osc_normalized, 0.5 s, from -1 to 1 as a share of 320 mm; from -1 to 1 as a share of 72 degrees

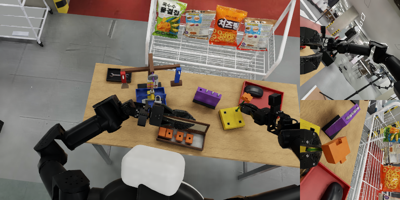R 535 -417 90, 60 49 -63, 48 -85 -21, 7. L 340 -134 334, -12 -99 -5, -79 12 -60, 20. Camera -8 16 1328, 39 2 -92, 9 -100 2

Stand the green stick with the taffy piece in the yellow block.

[-0.023, 0.014, -0.026, -0.062, -0.104, 0.003, 1.00, 0.000, 0.000, 0.000, 0.000, 0.000, 0.000, 0.53]
